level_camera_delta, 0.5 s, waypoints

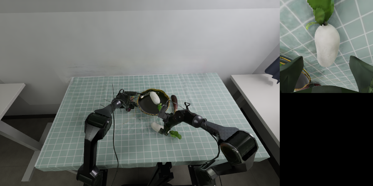R 144 773 367, -32 93 18, -45 1 -89, 87. L -87 830 553, 8 94 33, -99 5 11, 53. Camera 855, 0 77 64, 100 0 0

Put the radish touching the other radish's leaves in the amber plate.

R492547501497500499501 L483440473499500500507
